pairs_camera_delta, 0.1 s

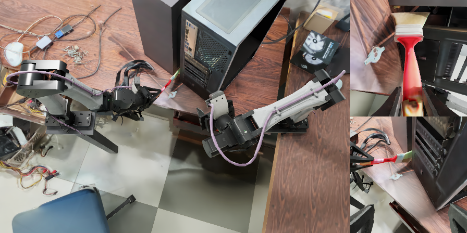R 119 -37 806, -38 -58 72, 90 -42 13, 74. L -75 -100 964, 79 -34 50, 29 -50 -81, 19. Camera 979, -1 -30 -95

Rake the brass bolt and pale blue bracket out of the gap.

R: position x=+0 y=+0 z=+0 grip=+1 | L: position x=-17 y=+6 z=+1 rotation rx=+0.9 ry=-0.7 rz=-1.8 grip=-19
